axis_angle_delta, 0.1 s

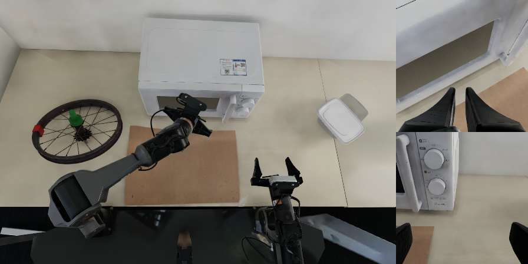R 180 -296 187, 96 1 -27, 2 -100 2, 99. L 331 -24 227, 60 -23 -76, -47 -87 -11, 9. Camera 17 2 984, 32 -6 -95, -1 -100 6

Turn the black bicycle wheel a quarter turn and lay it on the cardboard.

left position: -2.6 6.7 0.0; rotation: 0.73 0.35 -0.59 10.9; gripper: 2.9
